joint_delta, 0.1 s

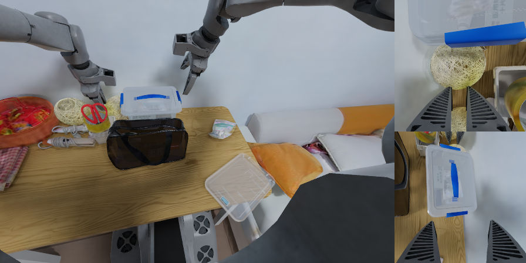R joints 45 -43 -119 -101 45 -43 35, 507 -122 264, 40 19 -90, 91 -4 40, 119. L joints -23 26 124 -54 -33 22 -49, 561 250 95, 25 1 -97, -97 -3 -25, 32. Base. Head -15 49. Camera -115 9 633, 63 -24 -73, -21 -97 13

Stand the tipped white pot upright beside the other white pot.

R500500500500500500500501 L495501500494499512500501 B500500500
